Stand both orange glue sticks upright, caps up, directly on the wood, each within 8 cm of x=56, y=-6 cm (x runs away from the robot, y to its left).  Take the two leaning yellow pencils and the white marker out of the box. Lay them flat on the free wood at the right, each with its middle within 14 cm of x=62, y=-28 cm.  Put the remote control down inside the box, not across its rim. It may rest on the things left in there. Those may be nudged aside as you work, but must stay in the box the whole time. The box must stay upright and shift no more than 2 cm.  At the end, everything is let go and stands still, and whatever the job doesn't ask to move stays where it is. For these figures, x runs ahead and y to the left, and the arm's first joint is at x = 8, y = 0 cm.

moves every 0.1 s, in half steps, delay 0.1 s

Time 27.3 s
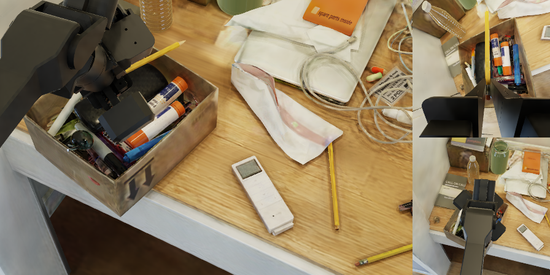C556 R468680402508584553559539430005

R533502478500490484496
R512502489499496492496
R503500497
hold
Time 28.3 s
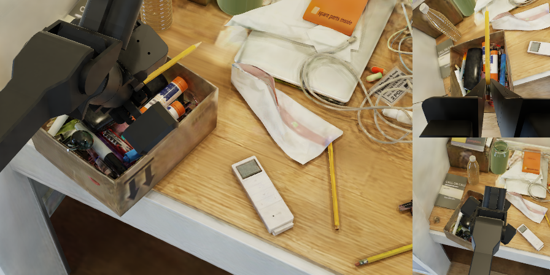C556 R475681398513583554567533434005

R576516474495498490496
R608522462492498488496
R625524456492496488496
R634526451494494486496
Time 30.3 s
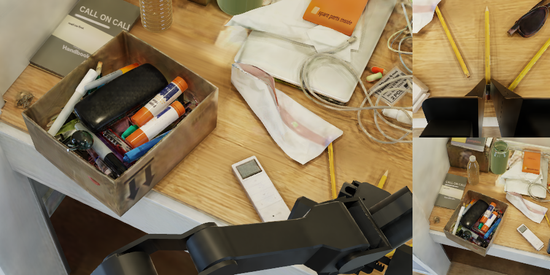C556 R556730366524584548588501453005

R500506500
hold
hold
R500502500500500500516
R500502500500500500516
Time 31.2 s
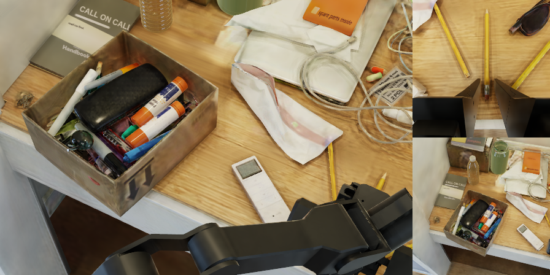C556 R556731366524584548588501453020

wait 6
R499484499
R497470495
R480442501501504501500
R462424509500506503500
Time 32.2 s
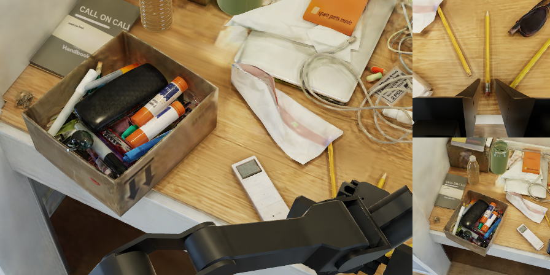C556 R555727366524585548588502453020

R425414527499508507500
R398414543501506511500
R381416550501508514500
R375414550499508513500
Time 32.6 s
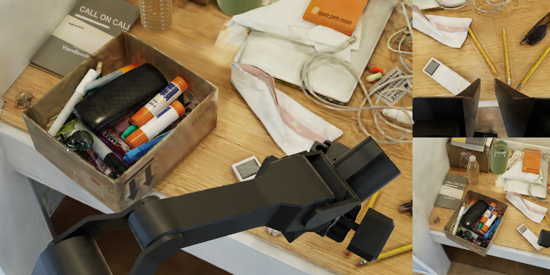C556 R540710372521586547586507449020

R368428552498506511500
R363440552499502513500
R356454551499500513500
R354466547499498510500
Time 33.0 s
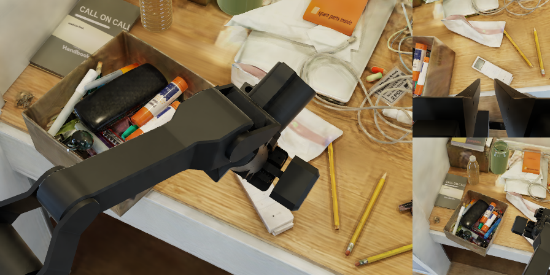C556 R513696383515588545583513446020

R351478547498496509500
R350486549498494509500
R348490547498492509500
R348490547498492509500
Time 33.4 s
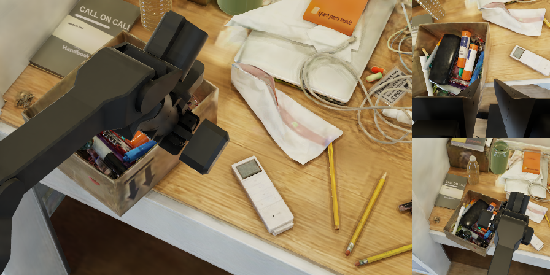C556 R484692392508590544584517449020

R353502548498492509500
R360512549498492506500
R389534546498496506500
R415550542
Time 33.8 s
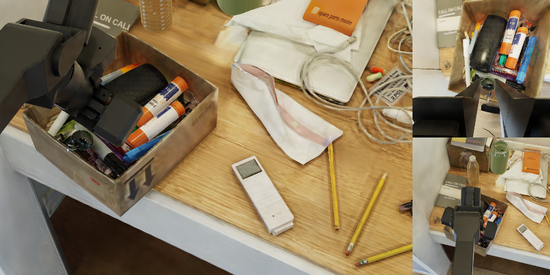C556 R454693401502591542586520453020

R449544530500502503500
R467532519
R486514509
R495504503
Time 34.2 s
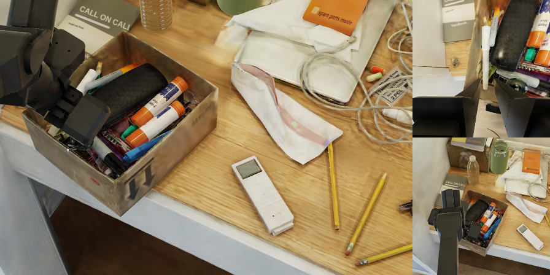C556 R444701407500591541586521453020

hold
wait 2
R502508507500502497500
R502522510
R504540517498502493500
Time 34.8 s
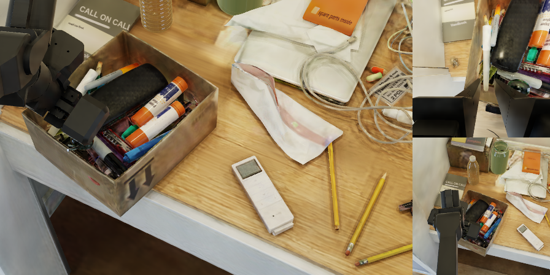C556 R444702407502591541586520452020

R504552522501502490500
R504550522501500493500
R504542520
R502528513
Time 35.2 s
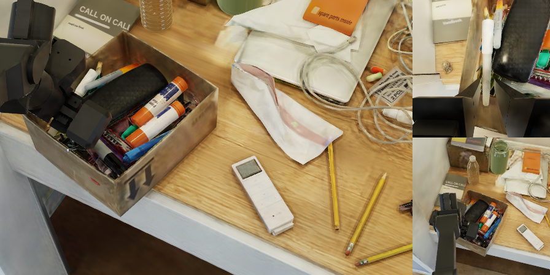C556 R445712411506591541586516452020

R502520510
R502512504
R499506501
R500502500499500499480
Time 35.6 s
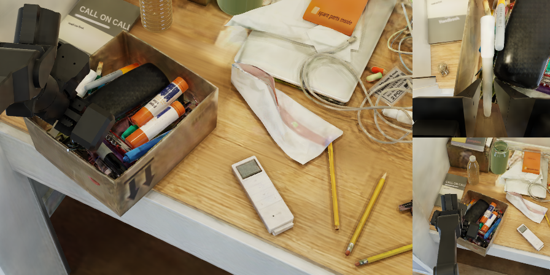C556 R445715413506591541586516452020

R500500500499500499480
R500500500500500500490
R500500500500500500490
R499502499500500500490
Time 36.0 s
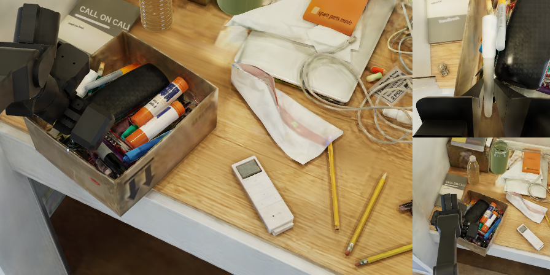C556 R445715413506591541586516452011

hold
hold
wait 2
R505488507
R508478512
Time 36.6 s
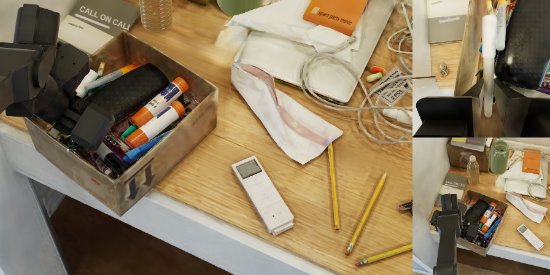C556 R445715413506591541586516452011

R506444508
R501420501
R509406487
R520406475
